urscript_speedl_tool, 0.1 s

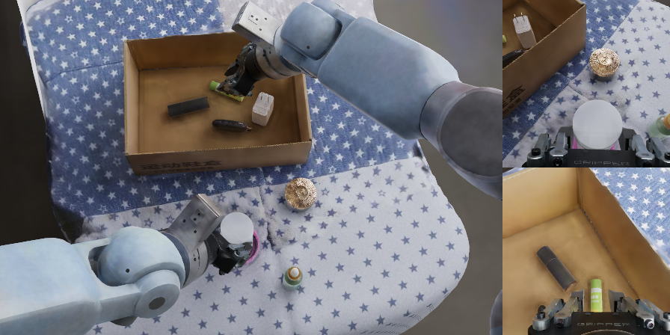R -47 1068 527, -45 87 20, 41 0 91, 29. L -21 1019 248, 35 87 36, 72 0 -70, 49. Camera 1118, 0 94 33, 100 0 0

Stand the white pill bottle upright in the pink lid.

speedl(in_tool([0.026, -0.061, -0.188, 0.00, 0.00, 0.00]), a=5) # right
rq_move(184) # right
speedl(in_tool([-0.019, 0.002, 0.046, 0.00, 0.00, 0.00]), a=5) # left
rq_move(165) # left
